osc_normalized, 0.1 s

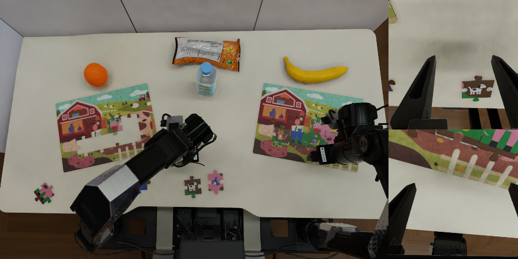R 222 -331 68, 0 1 -100, 11 -99 -1, 97. L 219 80 44, 0 0 -100, 8 -100 0, 59. Camera 147 -2 849, 19 5 -98, 1 -100 -5

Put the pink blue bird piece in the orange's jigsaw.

[0.000, 0.000, 0.000, 0.000, 0.000, 0.000, -1.00, -0.038, -0.070, -0.003, 0.000, 0.000, 0.000, -0.21]
